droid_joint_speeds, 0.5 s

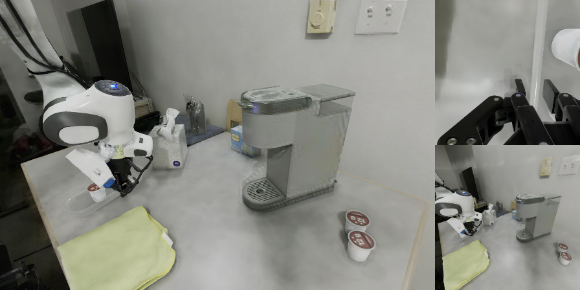R joints -3 27 20 -136 35 162 -27, 463 180 24, -4 33 -94, -12 94 33, 28. Camera 269 -427 446, 64 61 -46, 66 -75 -6

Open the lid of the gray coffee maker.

[-0.05, -0.34, -0.07, -0.07, -0.09, -0.28, 0.07, 0.72]
